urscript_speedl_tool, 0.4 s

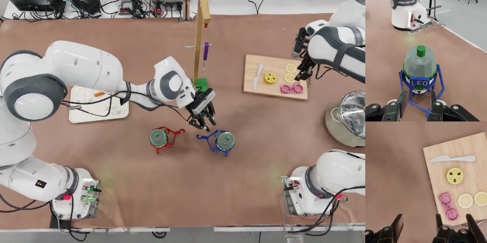R 475 775 507, -2 100 0, 37 1 93, 50. L 111 895 316, 57 63 -52, -62 -7 -78, 35. Camera 1045, -1 93 36, 100 1 0

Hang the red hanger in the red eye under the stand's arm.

speedl(in_tool([0.002, -0.001, -0.001, 0.01, 0.00, -0.01]), a=5) # right
rq_move(105) # right
speedl(in_tool([-0.042, 0.012, -0.008, -0.21, -0.40, -0.53]), a=5) # left
rq_move(148) # left
